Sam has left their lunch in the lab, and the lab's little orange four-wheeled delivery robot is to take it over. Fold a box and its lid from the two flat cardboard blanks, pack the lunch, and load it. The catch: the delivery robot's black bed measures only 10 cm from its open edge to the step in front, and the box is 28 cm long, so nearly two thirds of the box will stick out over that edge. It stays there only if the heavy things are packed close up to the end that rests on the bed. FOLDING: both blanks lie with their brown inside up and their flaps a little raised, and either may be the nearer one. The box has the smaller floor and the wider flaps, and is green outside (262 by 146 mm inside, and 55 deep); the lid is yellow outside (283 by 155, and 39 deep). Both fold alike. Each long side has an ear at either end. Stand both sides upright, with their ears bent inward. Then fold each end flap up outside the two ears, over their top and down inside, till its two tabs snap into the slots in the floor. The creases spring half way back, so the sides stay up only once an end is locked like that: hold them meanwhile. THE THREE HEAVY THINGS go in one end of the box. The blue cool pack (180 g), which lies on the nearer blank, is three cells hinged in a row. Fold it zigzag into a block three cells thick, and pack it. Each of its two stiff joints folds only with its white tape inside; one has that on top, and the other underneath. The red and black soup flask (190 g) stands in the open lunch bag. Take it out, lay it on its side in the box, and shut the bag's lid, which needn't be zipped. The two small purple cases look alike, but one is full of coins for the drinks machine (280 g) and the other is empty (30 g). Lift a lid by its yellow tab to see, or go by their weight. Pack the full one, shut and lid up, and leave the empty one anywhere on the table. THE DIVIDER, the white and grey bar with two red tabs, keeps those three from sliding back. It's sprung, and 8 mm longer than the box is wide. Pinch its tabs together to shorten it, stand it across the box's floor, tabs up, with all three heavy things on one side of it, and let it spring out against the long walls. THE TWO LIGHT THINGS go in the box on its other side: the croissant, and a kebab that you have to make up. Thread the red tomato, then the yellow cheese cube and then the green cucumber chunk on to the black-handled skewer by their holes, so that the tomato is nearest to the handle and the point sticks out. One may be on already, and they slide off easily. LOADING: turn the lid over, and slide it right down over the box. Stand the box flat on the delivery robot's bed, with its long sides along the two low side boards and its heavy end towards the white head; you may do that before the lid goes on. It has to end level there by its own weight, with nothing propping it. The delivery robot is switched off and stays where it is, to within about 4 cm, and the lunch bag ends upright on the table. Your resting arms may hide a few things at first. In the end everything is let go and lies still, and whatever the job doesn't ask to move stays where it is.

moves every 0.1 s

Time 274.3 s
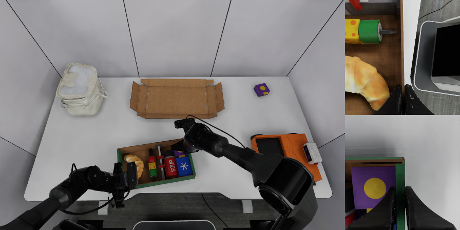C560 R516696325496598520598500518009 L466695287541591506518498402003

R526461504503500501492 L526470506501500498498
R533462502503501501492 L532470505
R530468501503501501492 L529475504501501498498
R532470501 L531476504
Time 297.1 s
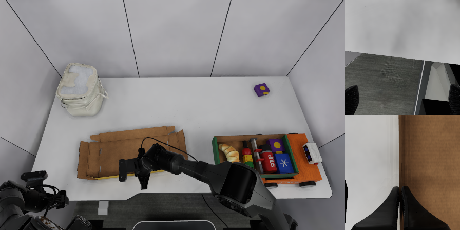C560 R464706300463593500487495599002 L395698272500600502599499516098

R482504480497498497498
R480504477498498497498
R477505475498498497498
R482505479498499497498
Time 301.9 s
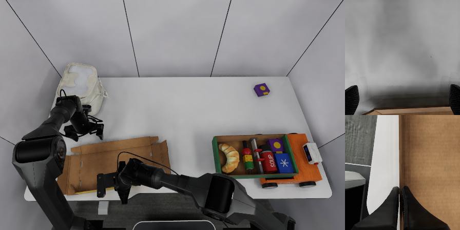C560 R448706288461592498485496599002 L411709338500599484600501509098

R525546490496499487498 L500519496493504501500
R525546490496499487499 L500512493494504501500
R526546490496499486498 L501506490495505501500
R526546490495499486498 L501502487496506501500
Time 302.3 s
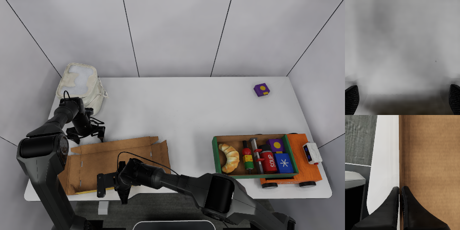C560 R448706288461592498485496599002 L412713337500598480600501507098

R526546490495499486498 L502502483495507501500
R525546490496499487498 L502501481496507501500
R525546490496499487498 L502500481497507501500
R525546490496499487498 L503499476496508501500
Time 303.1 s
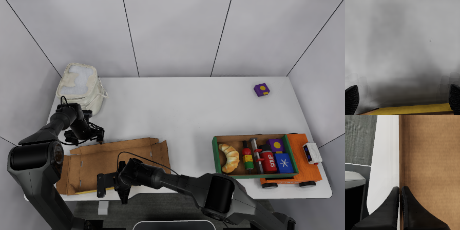C560 R448706288461592498485496599002 L412709333498599490600503505098

R525546490496499487498 L504502464494496499500
R525545490496499487498 L503502466494489498500
R525546490496499486498 L502502469495484497500
R526546490496499486498 L501500475497480497500
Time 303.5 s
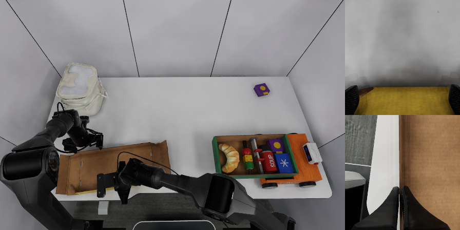C560 R448706288461592498485496599002 L413709326501599488598501518098

R526546490496498486498 L499498482499478498500
R526546490495499487498 L499497486500480498500
R525546490496499487499 L499497488500482499500
R525546490496499486498 L499498491499487499500
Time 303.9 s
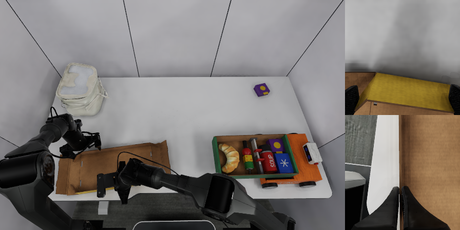C560 R448706288461592498485496599002 L413708323505599491592499539098

R526546490495499486498 L500499493499492499500
R526546490496499486498 L500499494499496499500
R526546490496499486498 L500499495
R525546490496499487498 L500499496
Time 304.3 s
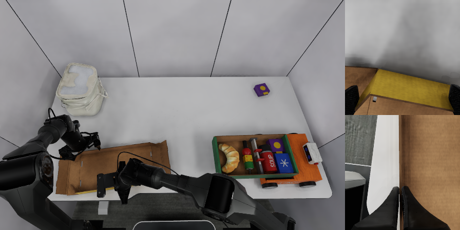C560 R448706288461592498485496599002 L412708322506599492590498543098

R525546490496499487498 L501500496
R525546490496499487498 L501500496
R526546490496499486498 L501500496
R526546490496499486498 L501500496
R526546490496498486498 L501500496
R525546490495499486498 L501500496
R525546490496499487498 L501500496
R526546490496499486498 L501500497
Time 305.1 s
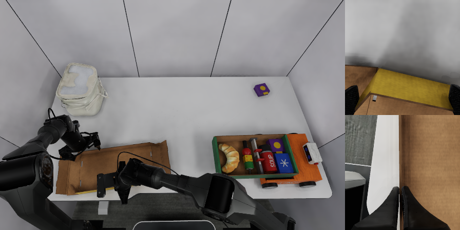C560 R448706288461592498485496599002 L412708322506599492590498544098

R526546490496499486499 L500500497
R526546490496499486498 L500500497
R525546490496499487498 L501500497
R525546490496499487498 L501500497
R526546490495499486499 L500500497
R526546490496498486498 L500500497
R526546490496499486499 L501500497
R525546490496499487498 L500500497
R525545490496499487499 L501500497
R526546490496499486498 L501500497
R526546490496499486498 L500500497
R526546490496499486498 L500500497
R525546490495499487499 L501500497
R525546490495499487498 L500500497
R526546490496498486498 L500500504498515500500
R526546489496499486499 L500499510498529500500
R525546489495499486498 L497499515499539499500
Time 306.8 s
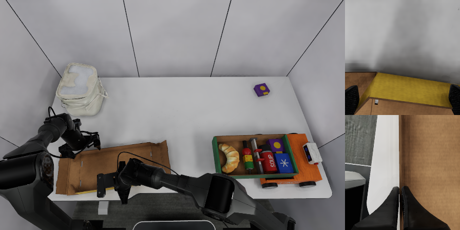C560 R448706288461592498485496599002 L412707323506599491593497536098

R525546490496499487498 L496500517499542498500
R526546490496499486499 L487502512499533495500
R525546490496499487498 L479503507498524492500
R526546490496499486498 L472505501498514489500
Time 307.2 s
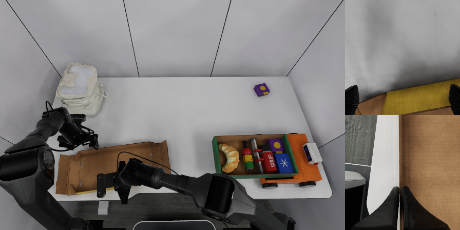C560 R448706288461592498485496599002 L409707328507599490600493500098

R526546490496498486499 L469506496497507487500
R526546490496499486499 L470506494497502488500
R525546490496499487498 L471505492498498490500
R525546490496499487498 L479505489499487493500
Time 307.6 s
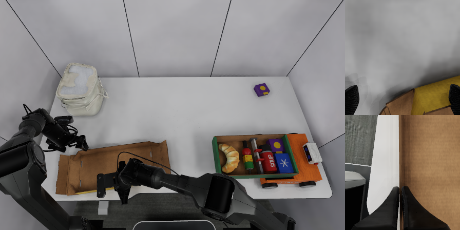C560 R448706288461592498485496599002 L398709326520597490598480500098

R526546490495499486498 L486504487499477495500
R526546490496499486498 L495504486499472496500
R526546490496499486498 L500503486499471498500
R525546491496499487498 L507502490499479499500
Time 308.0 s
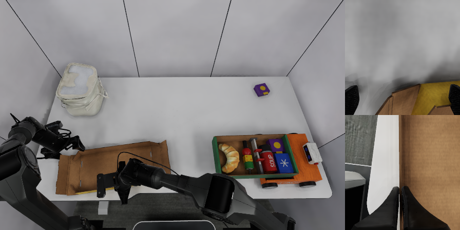C560 R448706288461592498485496599002 L397709322526596497592476529098

R525546490495499487499 L514502494499486500500
R526546490495499486498 L520502498499494500500
R526546490496499486498 L524502499
R526546490496499486499 L522501500499500501500
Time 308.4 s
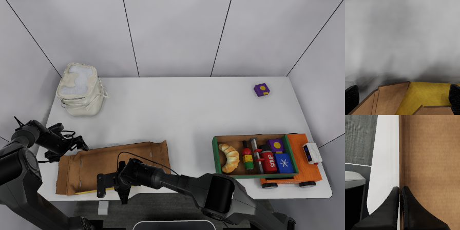C560 R448706288461592498485496599002 L401709322526597499589477539098

R525546490496499487498 L518500501499499502500
R525546490496499487498 L518500500497499504500
R526546490495499486499 L517500499495500506500
R526546490496499486498 L516500497494500508500
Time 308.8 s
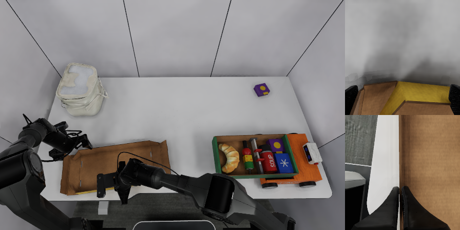C560 R448706288461592498485496599002 L405708323520598499589483542099

R526546490496499486498 L517499497494501509500
R525546490496499487499 L519499497494501509500
R525546490496499487498 L522499496494501508500
R526546490495499486498 L521499496494500508500
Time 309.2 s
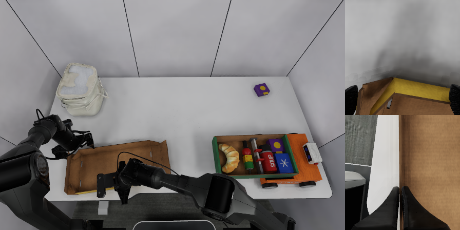C560 R448706288461592498485496599002 L406707323509600496590494543099

R526546490496499486499 L521499495495499509500
R526546490496499486498 L518499495496499511500
R525546491496499486498 L516498495496500513500
R525546490496499487498 L512498495497500513500
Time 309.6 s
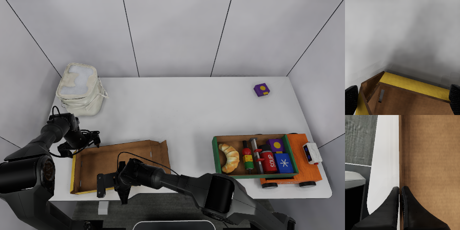C560 R448706288461592498485496599002 L411705324496600494590506544099

R526546490495499486498 L508497495498499514500
R526546490495499486498 L507497495498500511500
R526546490496499486498 L508497496499500509500
R526547490496499486498 L510498496499501506500
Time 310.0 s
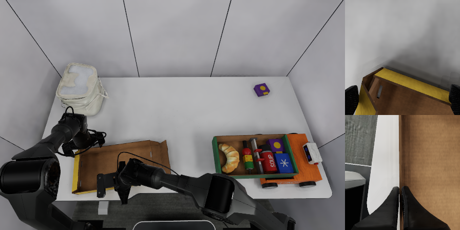C560 R448706288461592498485496599002 L413704324484599494587517546099

R526546491496499487498 L513499496499501504500
R525546490496499487498 L516500497
R525546490496499486498 L518501498499500501500
R526546490495499486498 L518502498500500499500
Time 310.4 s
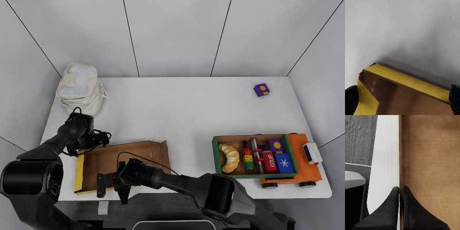C560 R448706288461592498485496599002 L417703324481598495587519546099

R526546490496499486498 L517503498500500498500
R526546490496499486498 L516504498500500495500
R525546491496499487498 L516506499500500493500
R525546490496499487499 L515508498500499490500
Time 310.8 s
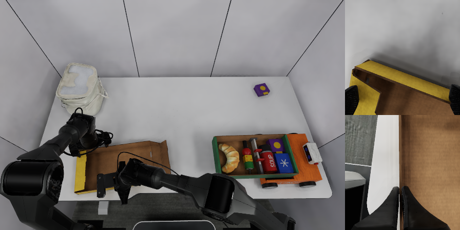C560 R448706288461592498485496599002 L419703324483598496587517546099

R525546490496499487498 L513510498500498487500
R526546490496499486499 L509512497500497485500
R526546490496499486498 L505512497500497484500
R526546490496499486499 L503510498500498489500
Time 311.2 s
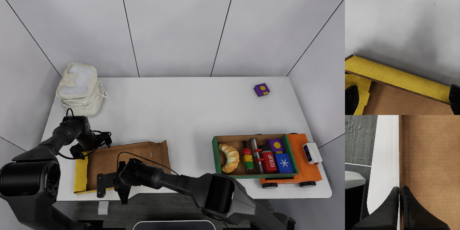C560 R448706288461592498485496599002 L422705323497600496587504549099

R526546490495499486498 L502508499499499494500
R526546490495499486498 L501506500
R525546490496499487499 L500506500
R526546490496499486498 L500505500
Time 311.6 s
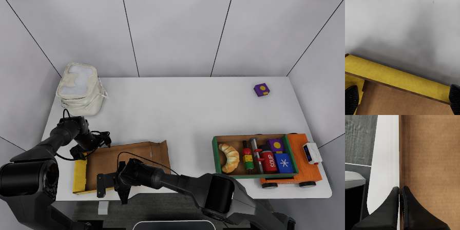C560 R448706288461592498485496599002 L422706323503600497587499550099

R525546491496499487499 L500505500
R526546490496499486498 L500505500
R526546490496499486498 L500505500
R526546490496499486498 L500505500
R526546490495499486498 L500505500
R525546490495499487498 L499504500
R525546490496499487498 L499503499
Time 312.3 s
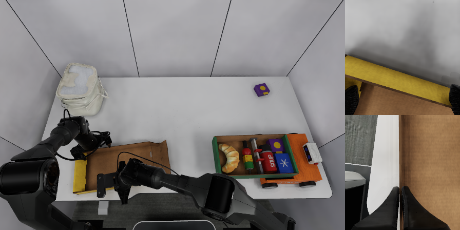C560 R448706288461592498485496599002 L423707323503600497586499550099

R525546490496499487498 L499502499
R526546490495499486498 L499502499
R526546490496499486498 L499502499
R526546490496499486498 L499502499
R525546491496499487498 L496501496500495501500
R525546490496499486498 L494500493500488501500
R526546490495499486498 L491500491500482501500
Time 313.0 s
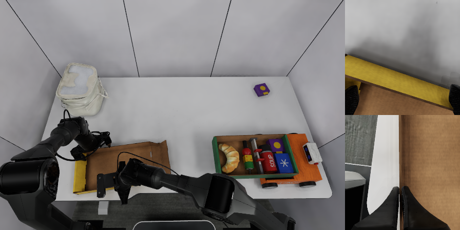C560 R448706288461592498485496599002 L422708323503600497584499555099

R526546490495499486498 L489499488499478502500
R526546490496499486498 L489497488500476502500
R526546490496499486498 L489495488500476502500
R526546490496499486498 L489495489501476502500
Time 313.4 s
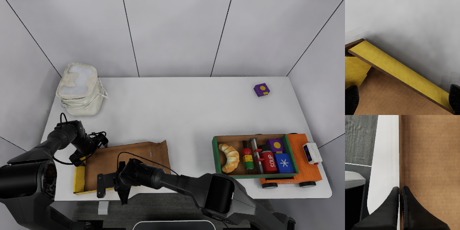C560 R448706288461592498484496599002 L420708320503600497568500573099

R525546491495499487498 L489495489502476503500
R525546491495499487498 L489495489503475503500
R526546491496499486498 L489495490503475503500
R525546490496499486499 L488495491504475503500
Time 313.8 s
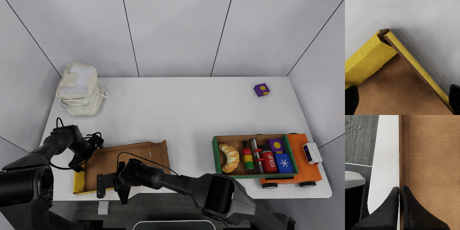C560 R448706288461592498484496599002 L418708317503600498549500587099

R525546490495499486499 L488494492505476502500
R526546490495500486499 L488493493508477500500
R526546490495500486498 L489491494510479498500
R526547490495499486498 L489490496513481496500
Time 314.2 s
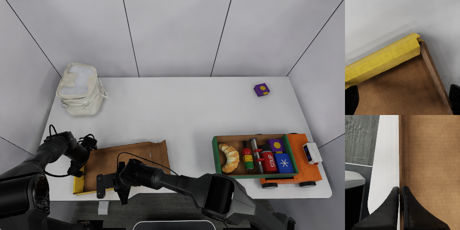C560 R448706288461592497483496599002 L415707313503600506524493597099

R527547490495500486498 L490488497516482494500
R526546490495500486498 L491489494515484494500
R526546490495500486498 L492490490512485495500
R526546491495500486498 L493493486508486497500
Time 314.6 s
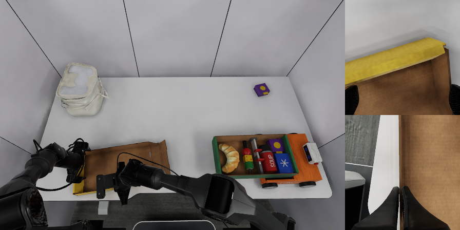C560 R448706288460592497483496598002 L414705309509598518504481598099

R526546491495500486498 L494494485505488499500
R526546490495500486498 L494494488504490501500
R527547490495500486499 L494495491502492502500
R527547490495500486499 L494496493500492503500
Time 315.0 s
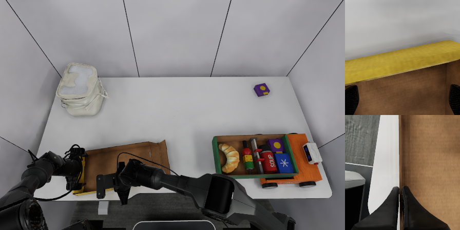C560 R448706288460592497483496598002 L414705304509598520495481598099

R526546491495500486498 L493497495499493503500
R526545491495500486499 L493499497495495505500
R526545491495500486498 L494501498490498507500
R527547491495500486498 L495503500486500508500
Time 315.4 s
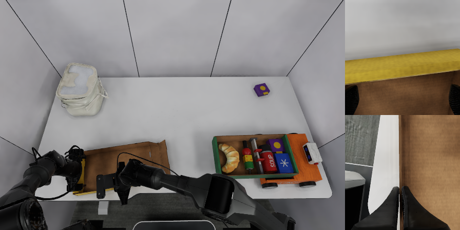C560 R448706288460592497483496598002 L413706303505599513487488598099

R527547490495500486498 L494504501483500508500
R526546490495500486498 L494501502489501506500
R526545491495500486499 L494498502495501505500
R526546491495500486498 L495497502499502503500
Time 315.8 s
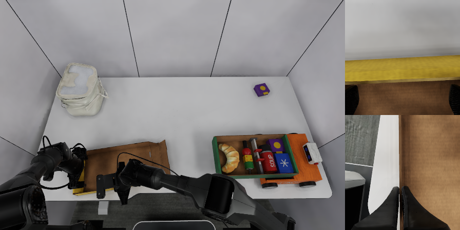C560 R448706288460592497483496598002 L413707302501600501486500599099

R526546490495500486498 L495496503500502503500
R527547490495500486499 L495496503500502503500
R527547490495500486498 L496496503500502502500
R526546491495500486498 L496496503500502502500
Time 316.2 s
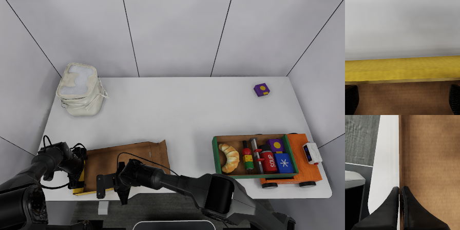C560 R448706288460592497483496598002 L413708302501600500486500599099

R526545491495500486498 L496496503501502502500
R526546491495500486498 L495496503501502502500
R526546490495500486498 L495496503501502502500
R527546490495500486499 L496496503501502502500
R527547490495500486498 L496496503501502502500
R526546491495500486498 L496496503501502502500
R525545491495500486498 L495496503501502502500
R526546491495500486499 L495496503501502502500
R527547490495500486498 L496496503501502502500
R527547490495500486498 L496496503501502502500
R526546491495500486498 L496496503501502502500
R526545491495500486498 L496496503501502502500
R526546491496500486498 L496496503501502502500
R527546491495500486498 L496497503
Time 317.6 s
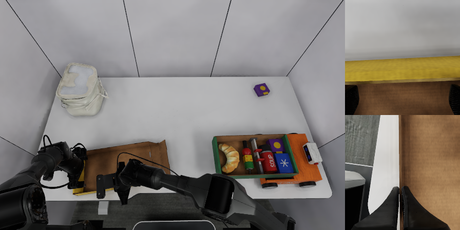C560 R448706288460592497483496598002 L413707302501600499486501599099

R526546491495500486498 L497497503
R526546491495500486499 L497498503
R526546491495500486498 L497498503
R527547490495500486498 L497498503
R527546490495500486498 L496495500496501501500
R526546491495500486498 L495492497491501500500
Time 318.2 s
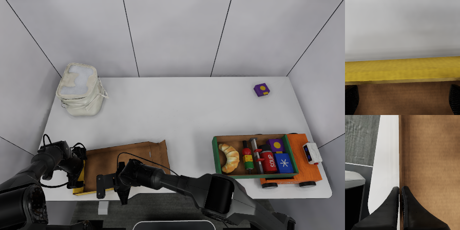C560 R448706288460592497483496598002 L412706302500600497487503599099

R526546491496500486499 L494491498488503500500
R526546491495500486498 L495493498486504499500
R526546491495500486498 L494496497488509500500
R526546490495500486498 L493498497490513500500
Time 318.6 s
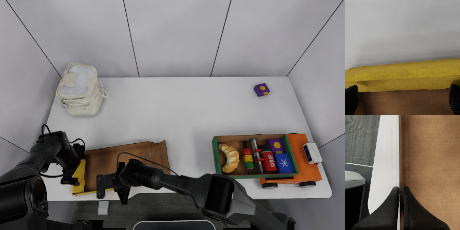C560 R448706288460592497483496598002 L410703302499599485498515599099

R527546490495500486498 L492501496494519500500
R527547491495500486498 L491502495496522500500
R526546491495500486498 L491503494497525500500
R526545491495500486499 L491504493498525500500
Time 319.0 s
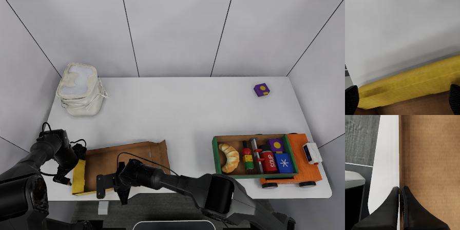C560 R448706288460592497483496598002 L407703302494598482521519596099

R526546491495500486499 L491505493500525499500
R527547491495500486499 L492506493501525497500
R527546490495500486498 L493507494502524495500
R526546490495500486499 L495507494502524494500
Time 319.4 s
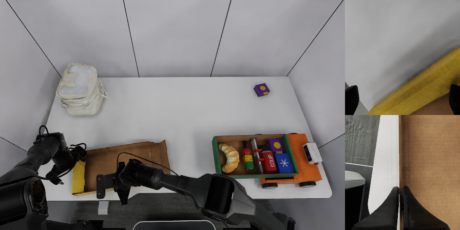C560 R448706288460592497483496598002 L402703303490599488554515583099

R526545491496500486499 L496508495502523493500
R526546491495500486499 L497509495503522492500
R526546491495500486499 L498509495503522492500
R526546491495500486499 L499510495503522491500
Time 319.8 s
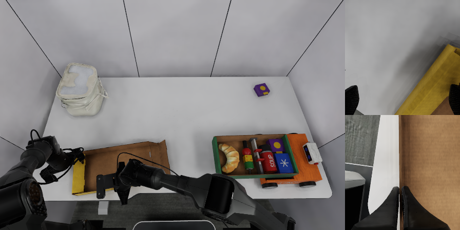C560 R448706288460592497483496598002 L399704304493600496576508564099

R527546490495500486499 L500510494503523491500
R527547490495500486499 L500510494502523491500
R526546491495500486498 L501510493502523491500
R526545491495500486498 L501511493501523490500
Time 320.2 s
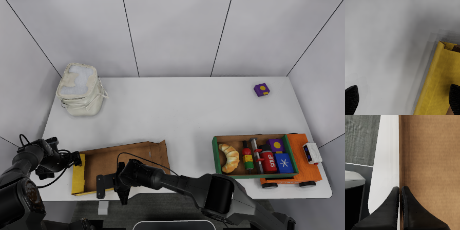C560 R448706288460592497483495598002 L397705305498600503592500540099

R526546491495500486498 L501512494501523490500
R527547491495500486499 L501512494501524490500
R527547491495500486498 L503511492500516492500
R527546491495500486498 L505510490498509494500
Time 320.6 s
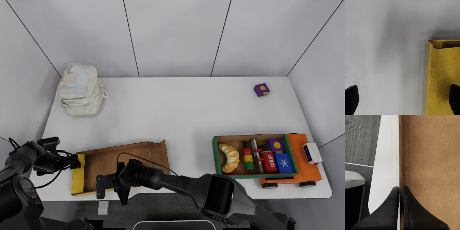C560 R448706287460592497482495598002 L396706306505600508598493518099

R526545492495501486498 L505510489496503495500
R526545492495501486498 L505509489496501496500
R527546491495501486498 L506509489495500496500
R527547491495501486499 L506509488495500496500
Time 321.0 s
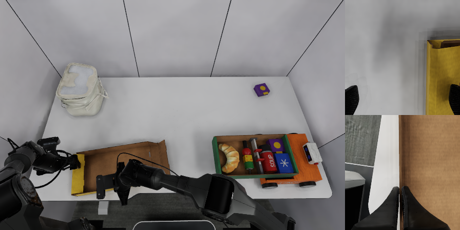C560 R448706287460592497482495598002 L396706306506599508598492516099

R527546491495501486498 L505509488495500496500
R526545492495501486498 L506509489496500497500
R526546492495501486498 L513509488496500494460
R526546492495501486498 L521508486496500492460
R528546492495501486498 L524508486497500492460
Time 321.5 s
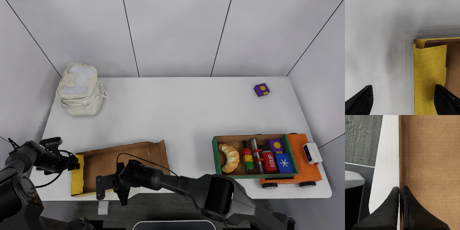C560 R447706287460592497481495598002 L400705306512599507598487517060

R528546492495502485498 L524508485498500492460
R528546493495502486499 L522508485498499494472
R528546493495502486499 L519509485497499495488
R528545493494502486499 L515511485496499497500
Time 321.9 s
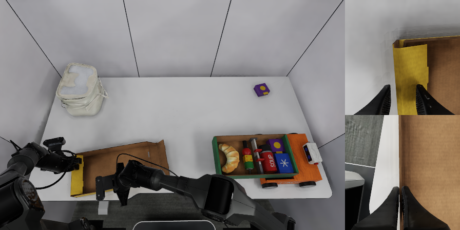C560 R447706287460592497481495598002 L404705306515598510597484516027

R528545493494502486499 L514512486495499498500
R528546494495502486499 L515513486495499498500
R528545494495502486499 L514514486495498498500
R528546494495502486499 L512512487495498498500
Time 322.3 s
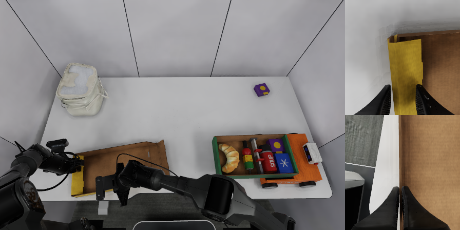C560 R447706287460592497481495598002 L406707305514599509598485515027

R528546493495502485499 L510510489495498498500
R528545494495502486498 L507508492497497498500
R528545494494502486499 L507507492497497498500
R528545493494503486499 L507507492497497497500
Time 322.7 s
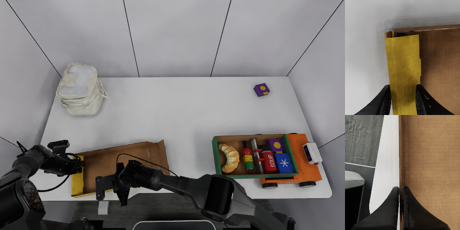C560 R447706287460592497481495598002 L406707304514599508598485515027

R528546494495502486499 L508507492497497497500
R528546494495502486499 L507507492497498497500
R528545494495502486499 L508507493497498497500
R528546494495502485499 L508507493497497497500
R528546493495502485499 L508507493497497497500
R528546494494502486499 L508507493497497497500
R529546493494503485499 L508507493497498497500
R529546493494502485498 L508507493497498497500
R528546494495502486499 L507506493497498498500
R529546493494502485499 L506505494498497498500
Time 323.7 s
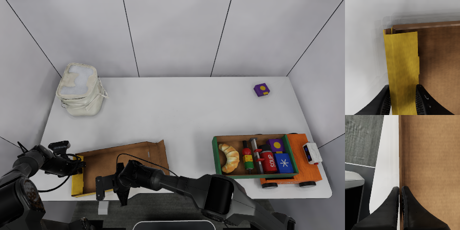C560 R447706287460592497481495598002 L407708303514599507598485515027

R528546494495502485499 L505504495498497498500
R528545494495502486499 L505504496498498498500
R529547493494502485499 L505504496498498498500
R529546493494503485499 L505504496498498498500
R528546494495502486499 L505504496498498498500
R529546493494502485499 L505504496498498498500
R528545494494502486499 L504503496
